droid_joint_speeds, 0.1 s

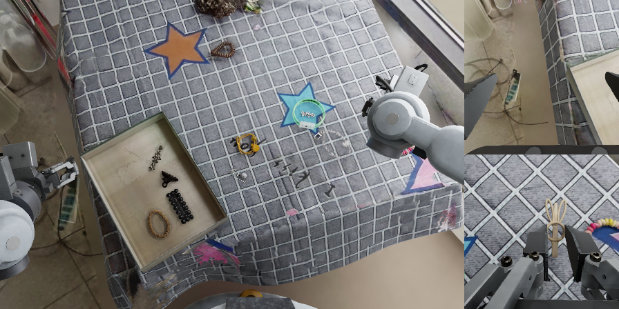R joints -1 38 -55 101 125 -5 70, 539 -282 55, 45 -22 -87, -43 -90 1, 18. L joints 8 10 57 -132 -103 7 -43, 378 415 133, 63 14 -77, 23 -97 0, 98. Camera 107 43 966, 34 1 -94, 3 -100 0

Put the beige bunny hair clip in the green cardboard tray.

[0.06, -0.06, 0.01, 0.26, -0.03, -0.07, 0.09, 1.00, 0.00, 0.00, 0.00, 0.00, 0.00, 0.00, 0.00, 0.00]
